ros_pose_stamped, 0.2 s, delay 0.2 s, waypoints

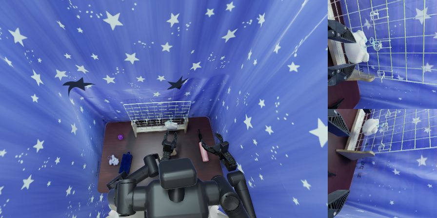R 371 -276 255, 87 35 -34, 37 -93 0, 108. L 413 -18 220, 93 -26 -28, -27 -96 0, 49. Camera 7 35 1316, 49 0 -87, -5 -100 -2
right_pose: {position: {x: 0.3711, y: -0.2763, z: 0.2551}, orientation: {x: -0.804, y: -0.155, z: -0.563, w: 0.110}}
right_gripper: {position: 0.1080}
left_pose: {position: {x: 0.4126, y: -0.0181, z: 0.2200}, orientation: {x: 0.791, y: -0.110, z: 0.596, w: 0.081}}
left_gripper: {position: 0.0489}

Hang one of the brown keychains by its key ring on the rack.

right_pose: {position: {x: 0.3709, y: -0.2766, z: 0.2550}, orientation: {x: -0.804, y: -0.157, z: -0.563, w: 0.108}}
left_pose: {position: {x: 0.3966, y: -0.0166, z: 0.1909}, orientation: {x: 0.850, y: -0.174, z: 0.488, w: 0.098}}
left_gripper: {position: 0.0499}
